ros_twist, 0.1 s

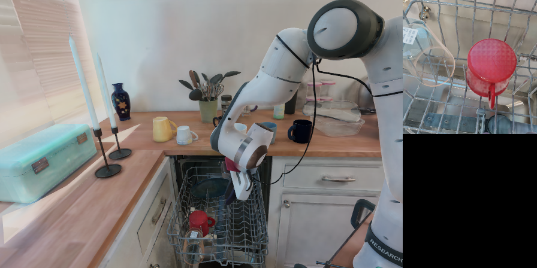R 482 106 -115, 27 28 -92, 81 -58 6, 33. Camera -39 591 473, 75 -54 -39, -61 -79 -6

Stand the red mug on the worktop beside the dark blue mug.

twist: {linear: {x: 0.028, y: 0.036, z: -0.096}, angular: {x: -0.02, y: 0.02, z: 0.01}}
gripper: {position: 0.033}
